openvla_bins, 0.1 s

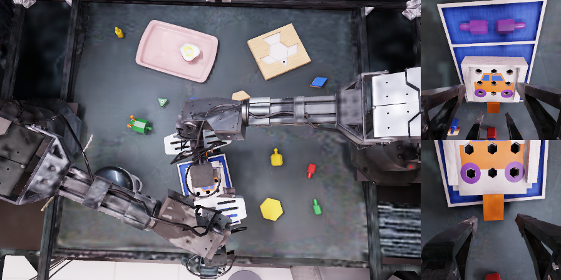R -27 30 673, 3 39 92, -99 16 -4, 47. L -2 135 631, -1 -9 100, -99 17 0, 69. Camera 708, 0 -15 -99

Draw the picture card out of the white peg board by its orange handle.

128 128 128 128 128 128 173 127 128 130 128 128 128 255
